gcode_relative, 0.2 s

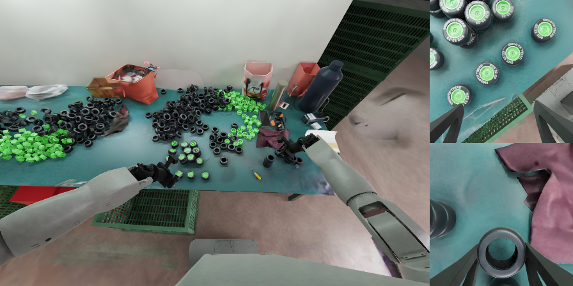R 631 -345 46, 23 40 -89, 85 -52 -1, 50. L 452 278 130, 35 -28 -89, -64 -77 -1, 79. Base. Head 0 56. Camera 161 60 867, 55 0 -83, 0 -100 0

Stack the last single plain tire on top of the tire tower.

T1 G91 G1 X-5.5 Y7.3 Z39.4 A-0.3 B-0.3 C-0.6 S8.0
T2 G91 G1 X-1.5 Y14.8 Z10.4 A0.6 B-0.5 C0.2 S80.3
